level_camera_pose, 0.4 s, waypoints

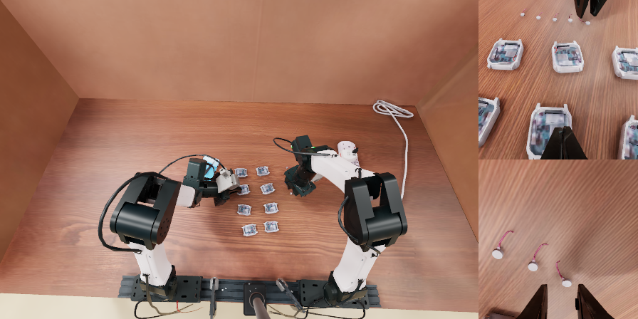R 213 832 324, -9 100 -3, 52 2 -85, 20. L 9 818 318, 86 48 19, 22 -1 -97, 0. Camera 859, 2 88 47, 100 -2 0
R553708331491600497552502415020 L502704330586548519522499403000

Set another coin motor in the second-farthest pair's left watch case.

R552707331490599498553503415021 L502704329586548519522499402000
